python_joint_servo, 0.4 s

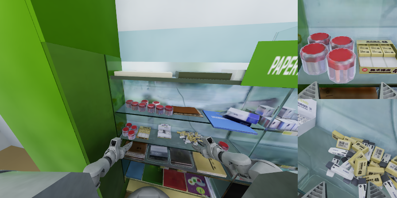R joints -122 -60 8 -117 43 -22 -9, 280 -382 83, 82 6 -57, 25 -93 26, 53. L joints 115 26 4 -126 -22 25 7, 280 193 101, 89 -18 -42, -20 -98 0, 79. Base. Camera -231 25 675, 93 -1 -36, -1 -100 2
right.servo_j([-2.124, -1.044, 0.137, -2.038, 0.747, -0.379, -0.162])
right.gripper.move(0.053)
left.servo_j([2.013, 0.447, 0.076, -2.197, -0.385, 0.443, 0.122])
left.gripper.move(0.079)
base.move(0.000, 0.000, 0.000)

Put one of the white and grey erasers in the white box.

right.servo_j([-2.106, -1.046, 0.115, -2.011, 0.716, -0.374, -0.182])
right.gripper.move(0.037)
left.gripper.move(0.078)
